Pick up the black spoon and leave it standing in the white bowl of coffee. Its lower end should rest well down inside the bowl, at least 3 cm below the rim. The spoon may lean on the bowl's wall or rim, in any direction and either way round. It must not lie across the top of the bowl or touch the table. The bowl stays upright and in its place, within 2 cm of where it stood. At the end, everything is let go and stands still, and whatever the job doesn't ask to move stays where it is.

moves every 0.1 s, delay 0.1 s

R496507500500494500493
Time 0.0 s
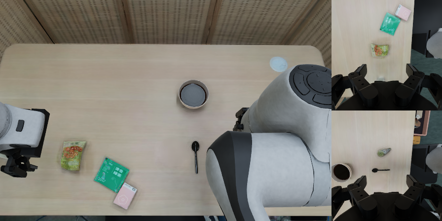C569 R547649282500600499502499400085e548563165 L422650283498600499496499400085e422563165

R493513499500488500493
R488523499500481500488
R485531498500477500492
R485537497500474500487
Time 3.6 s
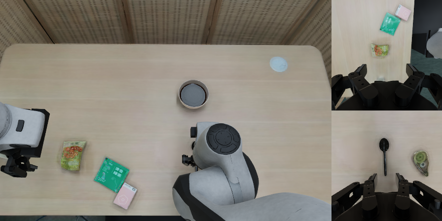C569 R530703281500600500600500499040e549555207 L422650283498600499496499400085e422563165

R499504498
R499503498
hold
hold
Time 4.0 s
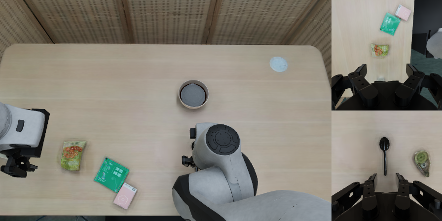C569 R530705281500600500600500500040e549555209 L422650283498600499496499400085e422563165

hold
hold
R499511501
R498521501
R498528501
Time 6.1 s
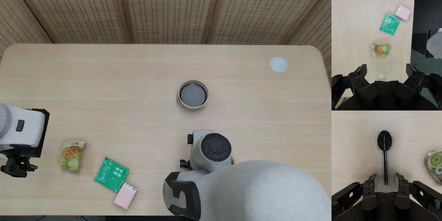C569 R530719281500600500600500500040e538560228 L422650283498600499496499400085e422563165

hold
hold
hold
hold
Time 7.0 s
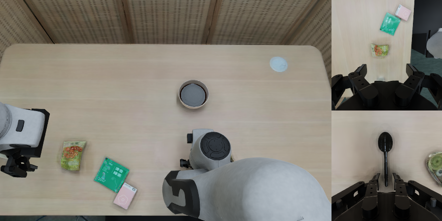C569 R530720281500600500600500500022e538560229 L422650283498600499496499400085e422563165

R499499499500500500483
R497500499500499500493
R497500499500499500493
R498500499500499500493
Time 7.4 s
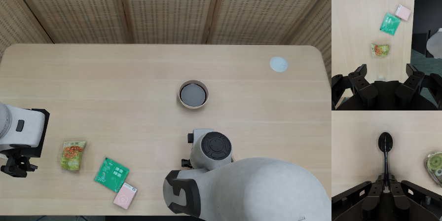C569 R530720282500600500600500500007e538560229 L422650283498600499496499400085e422563165

hold
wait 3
R500488500
R500476501
R499457508496504501493
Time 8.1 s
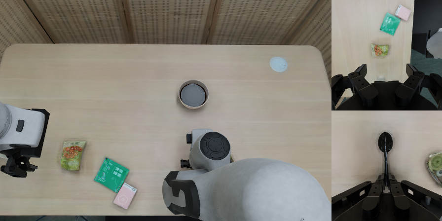C569 R529719281501600500600499502007e539560227 L422650283498600499496499400085e422563165

R498440514492507503493
R496433524488511505493
R496433531485513505493
R496441537482515505493
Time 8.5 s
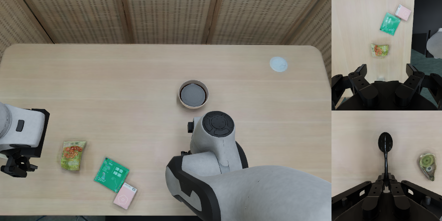C569 R529706285498599490600502498007e545557218 L422650283498600499496499400085e422563165

R496452542480516505493
R497465546480515504493
R499476549480514503493
R501488543483511502493
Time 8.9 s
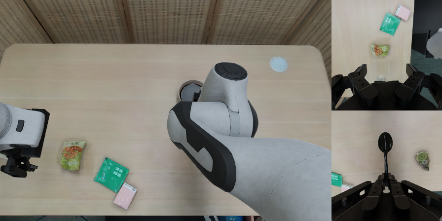C569 R526689295489596473598507484007e546557218 L422650283498600499496499400085e422563165

R501495546483510501493
R501497548482510502493
R501498544485509502493
R502499549484510502493
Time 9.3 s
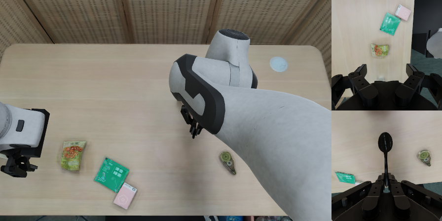C569 R524684306482589459596507473007e541561231 L422650283498600499496499400085e422563165

R501500552483511502493
R502500547485510502493
R502504549485510501493
R502507546485510501493
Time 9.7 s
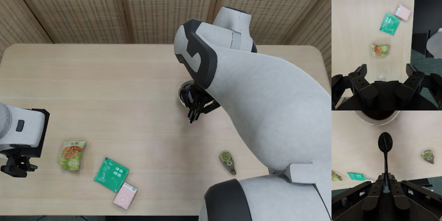C569 R523683317475582449593507465007e537570246 L422650283498600499496499400085e422563165

R501507543486509501493
R501507538488508500493
R502508533490507500493
R503507529491506499493
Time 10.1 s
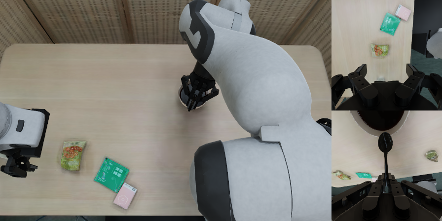C569 R522684326469574441591505458007e536580259 L422650283498600499496499400085e422563165

R503505525493506499493
R504504522494506499493
R504503520494506499493
R505503518495505499493
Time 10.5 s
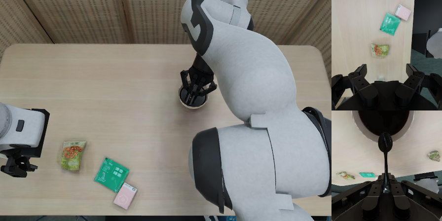C569 R522685331466570437589503455007e537588265 L422650283498600499496499400085e422563165

R505503518495505499493
R505503517495505499493
R505502514496505499493
R506502511497504498493
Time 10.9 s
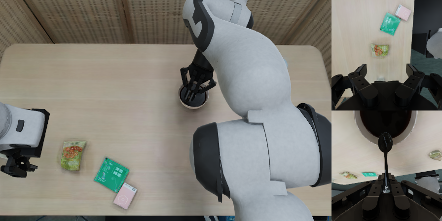C569 R521686334464568435589502454007e538593269 L422650283498600499496499400085e422563165

R506501509498504498493
R506500507499504498493
R505499507499504498493
R506499506499504498493
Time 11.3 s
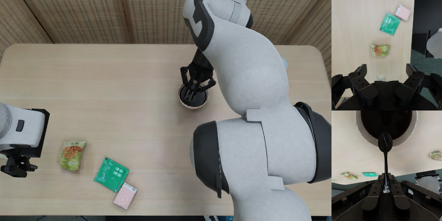C569 R521687335464567435588501453007e538595270 L422650283498600499496499400085e422563165

R505499505499503499493
R504500504
R502501502
hold
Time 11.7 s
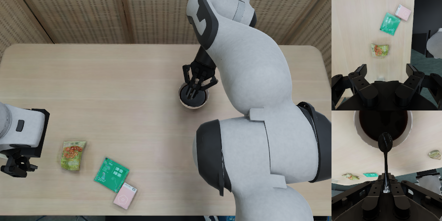C569 R523686336463567436587500450007e539595271 L422650283498600499496499400085e422563165

hold
R498500499
hold
hold
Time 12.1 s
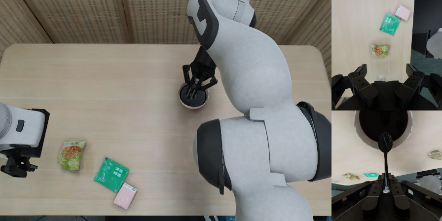C569 R523687337463567435587500450007e540596271 L422650283498600499496499400085e422563165

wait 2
R499511499
R498521500
R498522500
R498527501
R498528502
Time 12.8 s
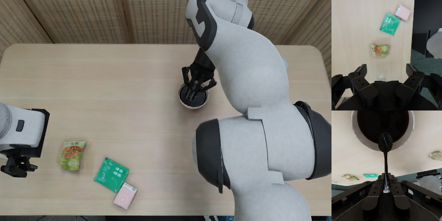C569 R522690336463566434587499450007e539597272 L422650283498600499496499400085e422563165

R498526503
R499524504
R499520504
R500517504
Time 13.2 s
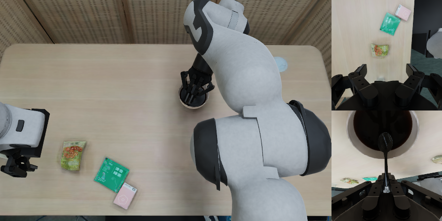C569 R522696336463566434587498450007e539600273 L422650283498600499496499400085e422563165

R500515504503499501493
R500514504503499501493
R500515504503499501493
R500514504503499501493
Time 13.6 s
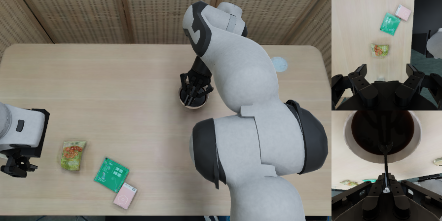C569 R522699336463566434586498450007e539602274 L422650283498600499496499400085e422563165

R501512504503499501493
R501509505503499502493
R501507505503499502493
R501505505503499502493
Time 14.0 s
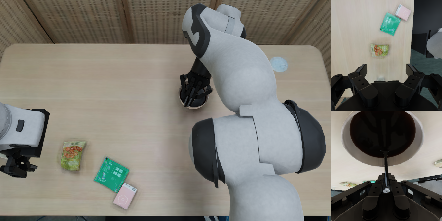C569 R521701335464565434586497450007e539602274 L422650283498600499496499400085e422563165

R501505505503499502493
R501505505503499502493
R501505504503499501493
R501504502
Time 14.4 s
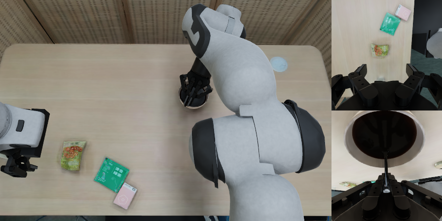C569 R522702336463566435587499450007e539603274 L422650283498600499496499400085e422563165

R500502501
hold
hold
hold
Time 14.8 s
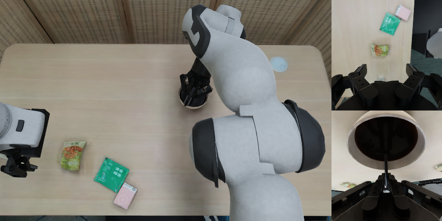C569 R522703337463567435587500451007e539603275 L422650283498600499496499400085e422563165

R501499499500500500523
R501499499500500500523
R501499499500500500521
R501499499499500500512
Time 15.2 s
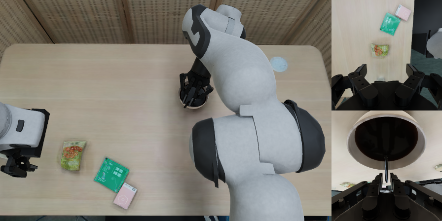C569 R522703337463567436587500451022e539603275 L422650283498600499496499400085e422563165

hold
hold
hold
hold
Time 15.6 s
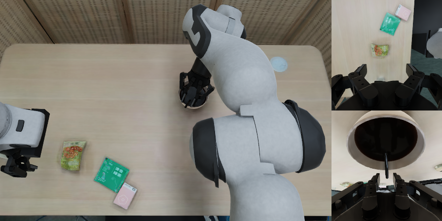C569 R522702337463567436587500450030e539603275 L422650283498600499496499400085e422563165

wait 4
R500489499500500500519
R500479500500500500519
R500462500500500500533
R500447500500500499524
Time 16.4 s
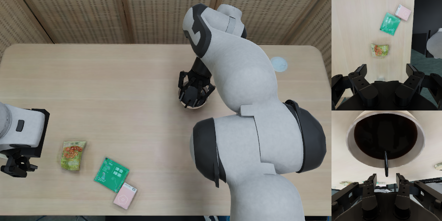C569 R522701337463566435587500451047e539602274 L422650283498600499496499400085e422563165

R501443500501501499534
R501445500501501498524
R501462498501501498515
R501479497500501498506
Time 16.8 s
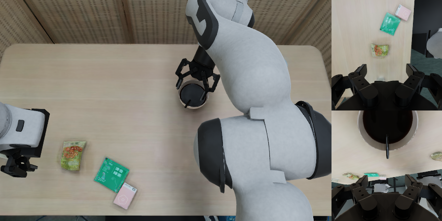C569 R521686338462566435587502451082e540597272 L422650283498600499496499400085e422563165

R501493496
R501500496
R501501496
R500500496
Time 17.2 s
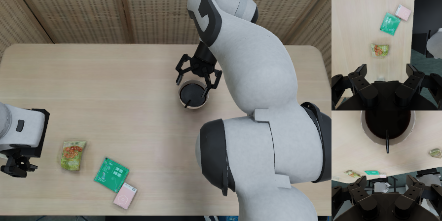C569 R522682338462567436587502451085e541595271 L422650283498600499496499400085e422563165

R500500496
R500499497
R500499498
R500498499
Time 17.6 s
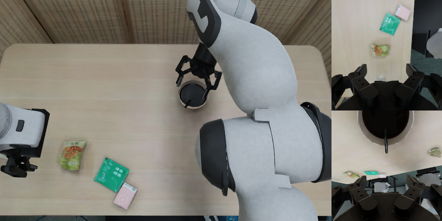C569 R522683337463566435587500451085e541595270 L422650283498600499496499400085e422563165

R500498500
R500498500
hold
hold
hold
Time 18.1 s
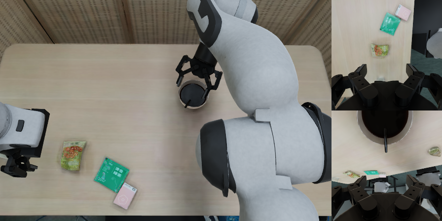C569 R522682337463566435587500450085e541594270 L422650283498600499496499400085e422563165

hold
R499502501
R500502501
R500501501
hold
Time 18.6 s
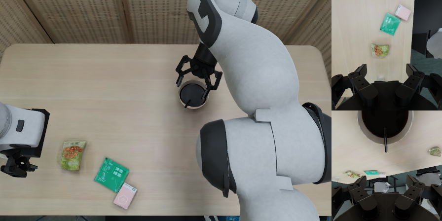C569 R522682336463566435587500450085e541594270 L422650283498600499496499400085e422563165

hold
hold
hold
hold
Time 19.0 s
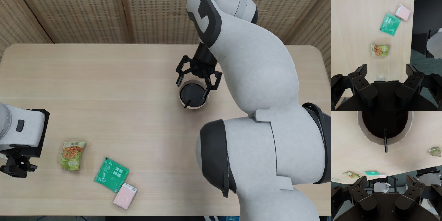C569 R522682337463567435587500450085e541594270 L422650283498600499496499400085e422563165

hold
hold
hold
hold
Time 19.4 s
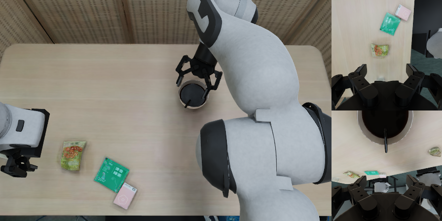C569 R522682337463567435587500450085e541594270 L422650283498600499496499400085e422563165

hold
hold
hold
hold
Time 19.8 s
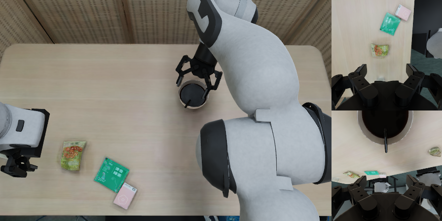C569 R522682337463567435587500450085e541594270 L422650283498600499496499400085e422563165

done
